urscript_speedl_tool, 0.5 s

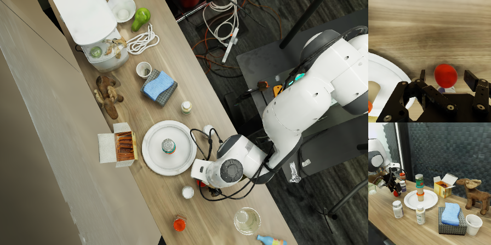R 72 1290 -34, -18 98 -10, 46 0 -89, 72. Camera 1321, 0 99 14, 100 0 0

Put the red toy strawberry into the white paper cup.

speedl(in_tool([-0.001, -0.001, 0.000, 0.00, 0.00, 0.00]), a=5)
rq_move(32)
